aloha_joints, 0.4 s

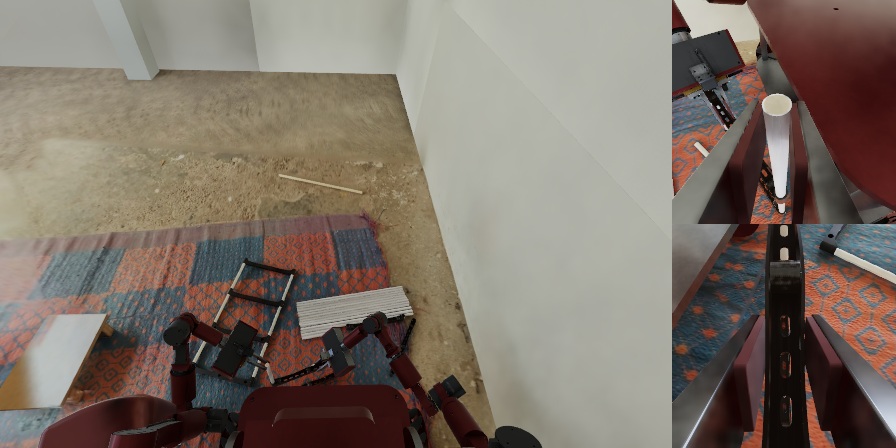R joints 136 -90 -125 -66 66 92 -71, 375 19 201, -22 63 -74, 94 33 0, 19. L joints -107 -92 93 -124 -83 122 45, 318 199 390, -31 -83 -47, -94 35 0, 12. Camera -50 1 1460, 68 -4 -73, -3 -100 3
[-1.871, -1.600, 1.625, -2.161, -1.446, 2.136, 0.781, 0.13, 2.375, -1.575, -2.175, -1.146, 1.145, 1.614, -1.235, 0.21]

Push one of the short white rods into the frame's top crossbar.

[-1.859, -1.602, 1.627, -2.156, -1.430, 2.133, 0.798, 0.00, 2.375, -1.575, -2.175, -1.146, 1.145, 1.614, -1.234, 0.00]
